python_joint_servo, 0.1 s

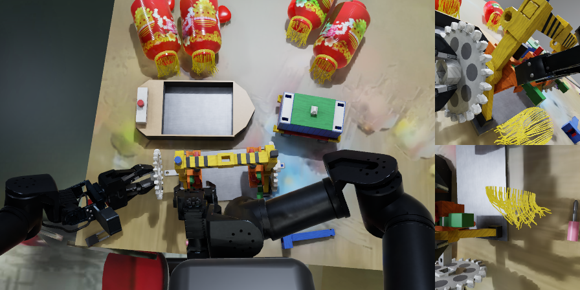R joints -56 -15 110 -108 69 16 81, 305 74 121, 48 6 -88, -6 100 4, 55. L joints -32 60 -87 -75 -12 -40 15, 341 190 81, 41 -84 -36, -71 -4 -71, 30. Camera 155 20 1162, 24 0 -97, 0 -100 0
right.servo_j([-0.973, -0.255, 1.919, -1.881, 1.211, 0.286, 1.410])
right.gripper.move(0.055)
left.servo_j([-0.555, 1.040, -1.524, -1.307, -0.214, -0.698, 0.261])
left.gripper.move(0.030)

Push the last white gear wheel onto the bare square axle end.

right.servo_j([-0.965, -0.254, 1.915, -1.871, 1.212, 0.283, 1.405])
right.gripper.move(0.056)
left.gripper.move(0.000)
